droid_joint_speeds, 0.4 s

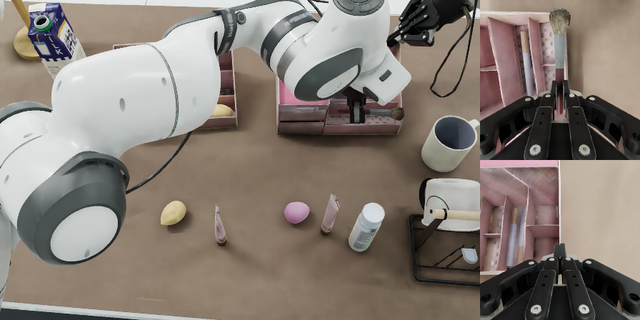R joints -17 46 28 -70 21 112 -98, 740 -228 117, -4 64 -77, 100 6 0, 3. L joints -34 41 -20 -74 17 127 36, 572 -152 94, 18 -16 -97, -98 -2 -18, 11. Camera -5 -3 863, 50 8 -86, 9 -99 -4

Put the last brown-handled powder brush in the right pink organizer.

[0.00, 0.00, 0.00, 0.00, 0.00, 0.00, 0.00, 1.00, -0.09, 0.19, 0.13, 0.44, 0.13, -0.18, 0.04, 1.00]
